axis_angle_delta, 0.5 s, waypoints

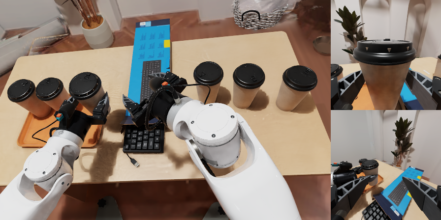R 473 -63 254, 65 71 -27, 74 -68 0, 82. L 521 105 165, 98 -11 -14, -11 -99 0, 75. Camera 138 -210 703, 51 15 -84, 7 -99 -13

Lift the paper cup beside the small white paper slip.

right position: 1.0 -5.1 -5.6; rotation: 0.10 -0.12 -0.99 13.4; gripper: 8.3
left position: 4.1 5.3 -3.7; rotation: -0.01 -0.04 1.00 6.0; gripper: 6.5
